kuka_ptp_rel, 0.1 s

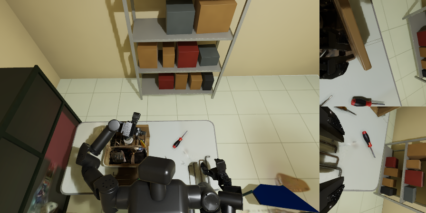R joints 57 -8 -47 -161 -29 48 30, 267 -335 189, 79 20 -58, 25 -97 1, 82. L joints -58 44 -48 -95 126 68 61, 495 145 167, 34 -24 -91, -35 -93 12, 15. Camera -112 -24 1392, 57 2 -82, 0 -100 -2

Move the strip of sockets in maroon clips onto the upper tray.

L: PTP_REL {A1 0.13, A2 -0.07, A3 0.01, A4 0.07, A5 -0.33, A6 0.00, A7 -0.23}
L: GRIP(0.0)
